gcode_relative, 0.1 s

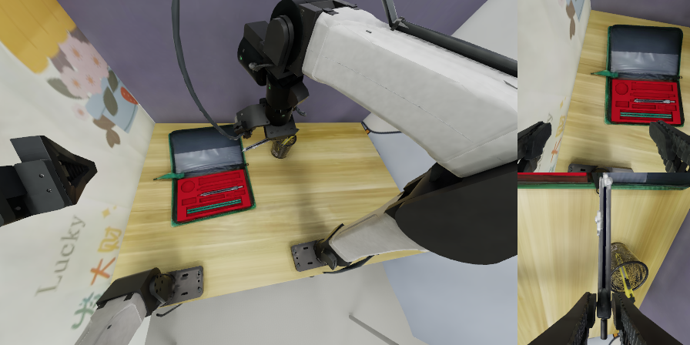R 322 -111 211, 23 -15 -96, 97 4 22, 13. L 176 247 334, 61 6 -79, 10 -100 0, 81. Camera 53 13 518, 44 -17 -88, -18 -98 9

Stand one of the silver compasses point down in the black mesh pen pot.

T1 G91 G1 X2.9 Y-9.5 Z4.7 A-2.3 B-0.6 C-0.1 S6.2
